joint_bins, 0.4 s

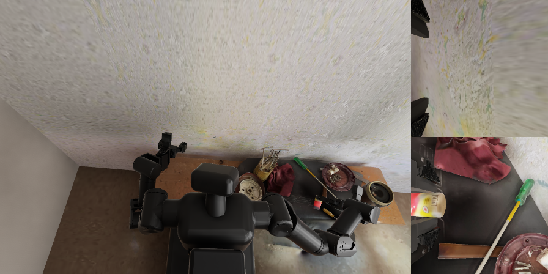R joints 23 -47 -47 -68 -11 55 80, 201 -639 79, 50 40 -77, -14 -83 -53, 37. L joints -3 19 10 -141 49 82 22, 484 226 238, 81 -14 -57, -16 -99 2, 82. Camera -175 32 1387, 51 1 -86, 2 -100 0

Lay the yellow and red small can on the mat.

144 118 160 104 133 81 156 0 128 128 128 128 128 128 128 255
